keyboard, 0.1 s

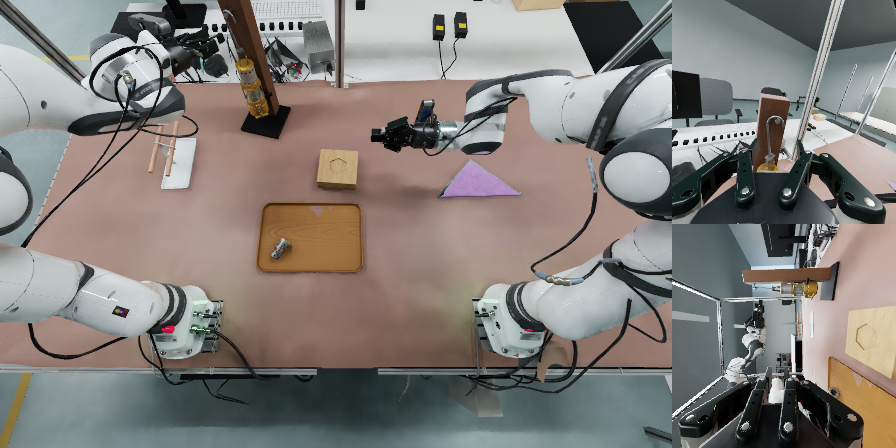R 110 656 527, -100 1 1, 1 100 -1, 21. L -352 513 761, 57 17 81, 82 -20 -54, 62. Camera 935, -1 94 35, 100 1 0

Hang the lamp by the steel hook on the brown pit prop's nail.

R> x1
